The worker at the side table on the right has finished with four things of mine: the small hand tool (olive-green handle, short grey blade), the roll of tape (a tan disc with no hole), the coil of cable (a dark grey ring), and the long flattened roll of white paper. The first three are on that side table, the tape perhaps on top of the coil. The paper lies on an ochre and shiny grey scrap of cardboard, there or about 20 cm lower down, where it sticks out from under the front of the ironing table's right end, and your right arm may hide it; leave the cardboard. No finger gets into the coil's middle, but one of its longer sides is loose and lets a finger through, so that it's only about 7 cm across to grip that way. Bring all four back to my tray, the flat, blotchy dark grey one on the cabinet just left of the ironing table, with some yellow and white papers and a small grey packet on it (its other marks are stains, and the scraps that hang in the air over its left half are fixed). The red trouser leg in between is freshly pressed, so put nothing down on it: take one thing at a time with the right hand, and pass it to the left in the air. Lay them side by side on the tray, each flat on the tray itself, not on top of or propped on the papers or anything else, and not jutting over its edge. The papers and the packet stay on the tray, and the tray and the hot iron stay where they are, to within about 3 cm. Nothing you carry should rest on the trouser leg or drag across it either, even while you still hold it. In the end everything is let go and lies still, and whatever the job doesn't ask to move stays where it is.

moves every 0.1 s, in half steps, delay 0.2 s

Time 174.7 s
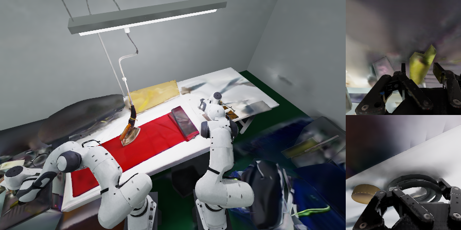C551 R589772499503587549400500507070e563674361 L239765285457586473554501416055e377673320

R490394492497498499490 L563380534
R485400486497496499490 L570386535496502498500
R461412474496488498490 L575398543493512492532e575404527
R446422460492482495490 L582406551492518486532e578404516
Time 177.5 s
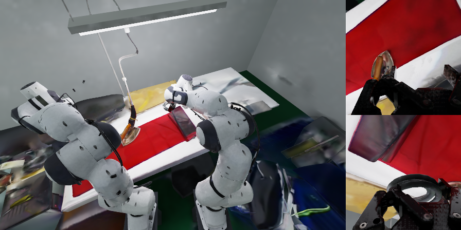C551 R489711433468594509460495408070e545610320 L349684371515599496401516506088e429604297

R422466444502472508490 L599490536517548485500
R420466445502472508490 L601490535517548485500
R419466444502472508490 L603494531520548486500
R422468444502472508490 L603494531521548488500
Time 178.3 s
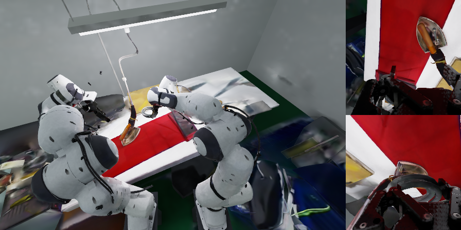C551 R454700410456590495502496400070e541607314 L392678387536593504438521576088e430601283

R449478465504482507490 L595496527524540490500e506498487
R452480466504484507490 L588496529523538491500
R473486482502490503490 L569498521519528493500
R491492494 L549502515514520496500
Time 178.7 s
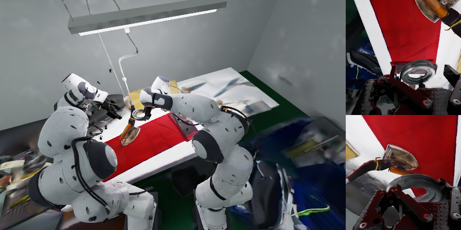C551 R441695402452587491517499401070e539607313 L414676394546589508468508595088e430601280

R503496501 L524500504508510498500
R502494499 L508502502
R501494497 L499504498
R501494497 L499504498
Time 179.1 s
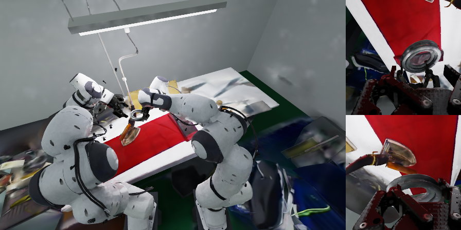C551 R439695401451586489520499402070e539608313 L423675397549586510481500598088e431600279

R501496497 L502504499
L502504499
hold
hold
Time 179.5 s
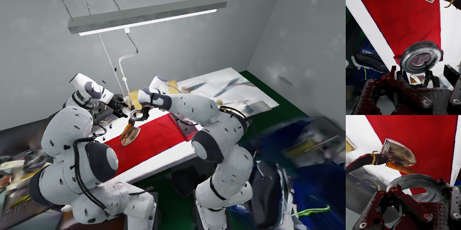C551 R439694401451587489520499402070e539607313 L422676397549586510481500598088e431600279

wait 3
L514528503
L530556507
L539572511
L537566511
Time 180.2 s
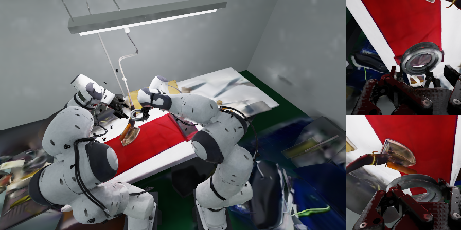C551 R439694400451587489520499402070e539607313 L424679397549587509481500598088e431600280

L527548507
L523540507
L512522504
L504508502
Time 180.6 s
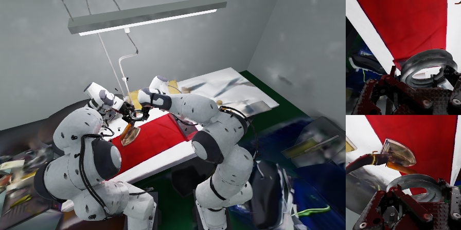C551 R439694400451587490520499402070e539607313 L431692399549587510480500598088e433600282

L500498500500500500460
L500498500500500500460
L502500499500500500460
L502500499500500500460
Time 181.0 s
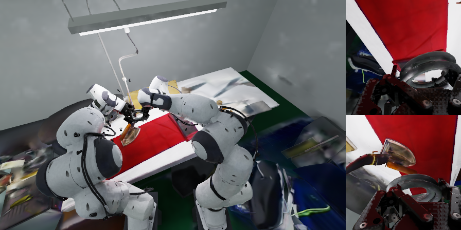C551 R439694400451587490520499402070e539607313 L432694399549587510480500598079e433600283

L500500500500500500460
L500500500500500500460
R499500498500500500518 L500500500500500500460
R499498498500500500518
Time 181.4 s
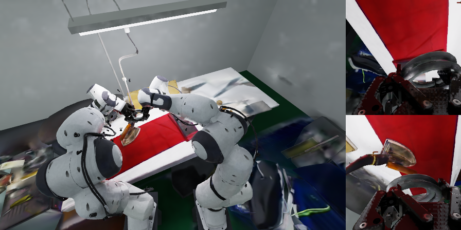C551 R439694401451587490520500402070e539607313 L432694399549587510480500598070e433600283

R500498500500500500518
R503498501500500500513
R518476506 L468498494
R530450507 L439498488
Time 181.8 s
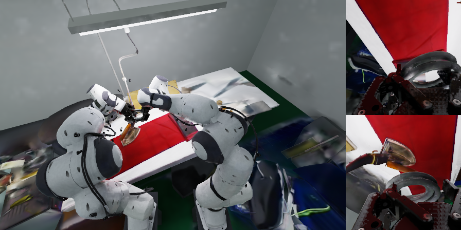C551 R439693400451587490520500402086e539607312 L433694399549587510480500598070e433600283

R566428516496508498500 L394496475497494502490
R588430522493516492500 L375496468493488504490
R608482535489530486500 L367492461486472508490
R610530539486542480500 L369488457481460511490
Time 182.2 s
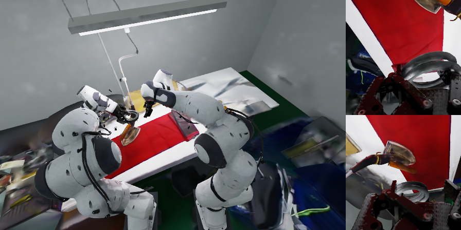C551 R449683403452587490515498401088e541605308 L417694396547587511476501597070e432601284

R612560542488546479500 L374486457482454516490
R612550542490546480500 L374486454482454516490
R611542541491546482500 L373488455485452514490
R611546541491548482500 L372488458487452513490
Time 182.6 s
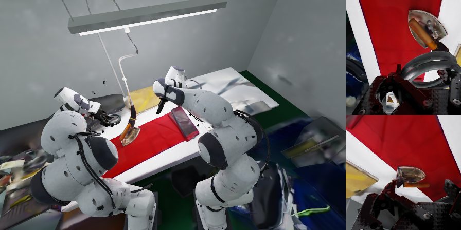C551 R472688411462592495483487402088e545604306 L388692387536593513447509584070e430601283

R613550544494548483500 L373494455489450513490
R613548544496548481500 L375498452489450513490
R612546542497550483500 L377504448492450514490
R612546542498550485500 L378510445494450513490
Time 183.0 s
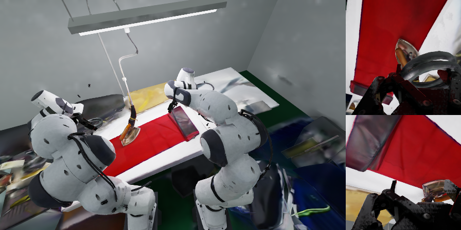C551 R497697419473596500447486416088e547604307 L360690377521597515418509557070e428601283

R611548545499548487500 L382516443497448514490
R613550544501548486500 L383520438498448513490
R611548545502550485500 L386526435500450512490
R610546543503550486500 L391532435502450511490
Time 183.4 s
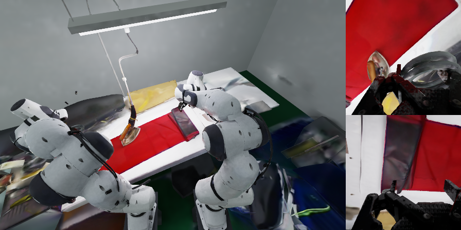C551 R521707428485599506418491443088e550605311 L334692365505598517402502520070e427602286

R610546543504550488500 L391536432506448513490
R614546546507550489500 L393538431507448512490
R613546544510550489500 L396544425511450510490
R611546545510550489500 L396548425511450510490
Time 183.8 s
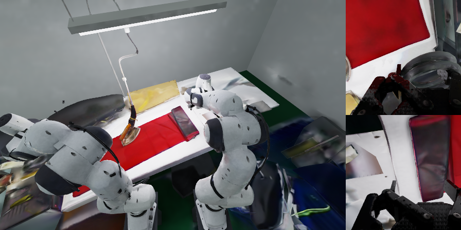C551 R545716437497599512402500479088e553608318 L311699350490598518402493480070e424604294

R613546544510548489500 L397550427514450512490e454530544
R612546547513548490500 L398550428514452512490e446534535
R611546545515548491500 L398550424518452510490
R611546545516548492500 L397548427520452509490
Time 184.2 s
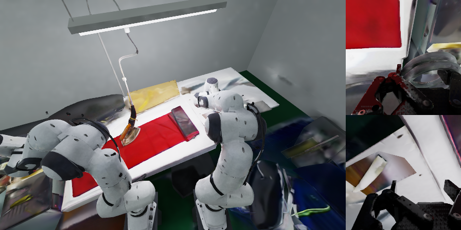C551 R569726446509598518402506517088e556613326 L289710332474595520418490444070e416610304

R612546547517548494500 L398558435520456509490
R612546547519548493500 L398566440520460509490
R609556544519546493500 L409588461517472509490
R603564543520542495500 L418604480511480507490
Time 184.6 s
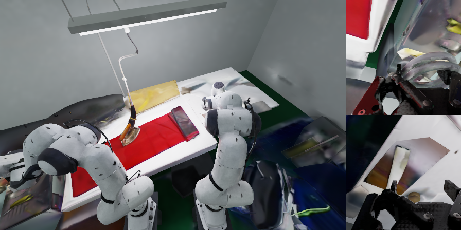C551 R593736454521595524416505553088e559622336 L268722316461590521444495417070e402620309

R571582532514528496500 L439608504506490506490
R537594519508514498500 L452602517e438578502
R506576510 L469572519e457554495
R504552507 L473550509
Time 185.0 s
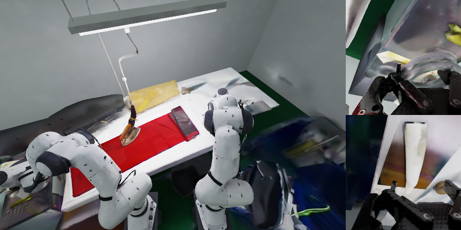C551 R611751461530591527433500574088e560634347 L255745312456587522455499411070e386637312

R502518503 L485518507
R501504502 L494504506
L498494501
L498496501
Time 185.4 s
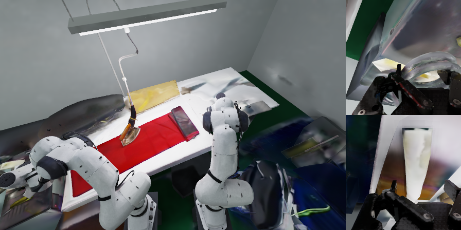C551 R612761462531591528434499575088e560641352 L251754314455587522455500411070e380645311

hold
hold
hold
hold
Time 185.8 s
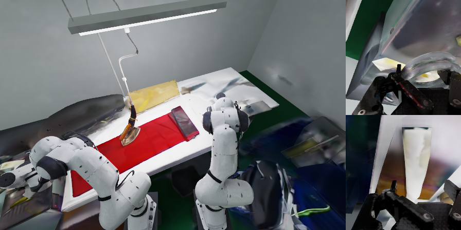C551 R612761462531591528434499575088e560641351 L251754314455586522455499411070e380645311

hold
R496520493500498500489 L500520500
R491540485500498500489 L500544500
R494548490500500500490 L498562501
R499538498 L494560501
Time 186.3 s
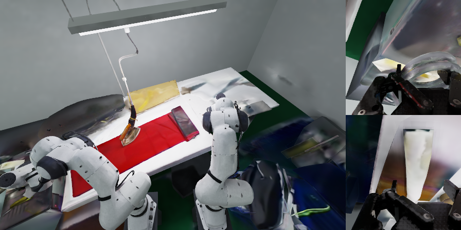C551 R611763460531591528433500574082e560642352 L251756314455587522455500411070e380646311

R503516505 L494540501
R500506504 L496526500
R501502502502500499460 L497512499
R501502502500500500460 L497508499
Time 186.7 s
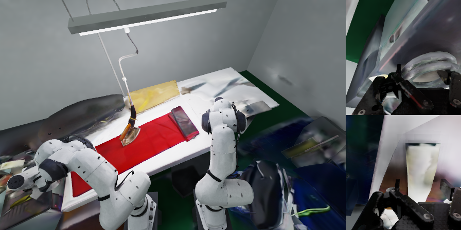C551 R611770459531591528433500574077e560645354 L251767314455587522455499411070e377652312

R500502500500500500460 L497504499500500500518
R499502503500500500460 L498502501500500500518
R500502500500500500460 L498502501500500500518
R500502500500500500460 L500502500500500500511
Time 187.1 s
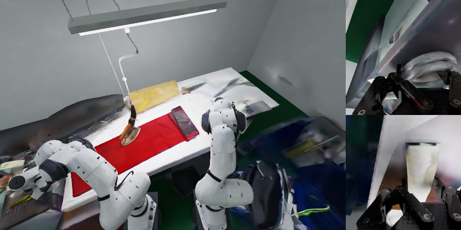C551 R611770460531591528433500574052e560645354 L251768314455586522455499411073e376653311

R500502500500500500460
R500502500500500500460
hold
hold
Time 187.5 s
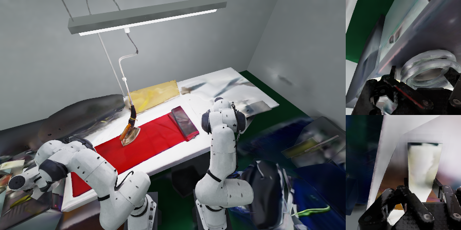C551 R611770460531591528433500574048e560645354 L250768314455586522455499411088e376653311

R500470500 L500470500
R500440500 L500440500
R496390498 L524398490
R490366492497498499490 L549382480
R457376479490484499490 L569376475
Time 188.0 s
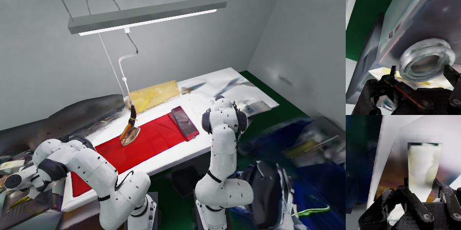C551 R611762460531591529433499574048e559641351 L250760314454586522455499411088e379648311

R427396467484470500490 L573382477500502496500
R395434458481460504490 L585396498491512494500
R386454454479454503490 L592400521487522494500
R381470453480450502490 L599414555483532491500e591420469
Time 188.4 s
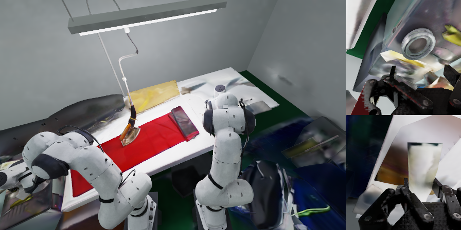C551 R600738457527593526422505563048e557625340 L262734310455587522452498412088e393627307

R380466456483450503490 L600430566481540488500e582434462
R381462453484450505490 L596440570481542488500
R379464451484450508490 L595442576481544488500
R381466453486450508490 L598446581482546490500
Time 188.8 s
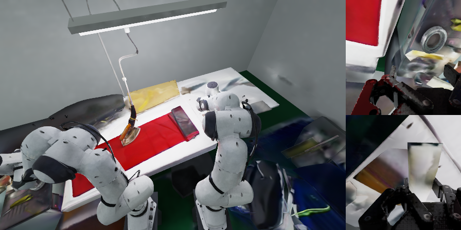C551 R574731448517596521405510528048e554616329 L281716322466592522430491429088e410612301

R382466455488448507490 L596444578484546489500
R382464455489448509490 L597444575487548487500
R381464453489448509490 L597446572487548487500
R382464455492448510490 L598450574490550487500
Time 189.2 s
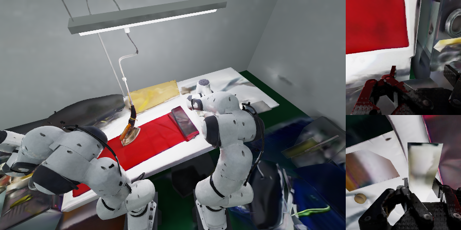C551 R548724439505599515401507489048e552610321 L301704340480596520409490461088e421605292

R381466453495448510490 L603454573493550488500
R379466454496448512490 L605458570494550487500
R382466455496448512490 L608458566494550487500
R382464455497448511490 L611462564497552488500
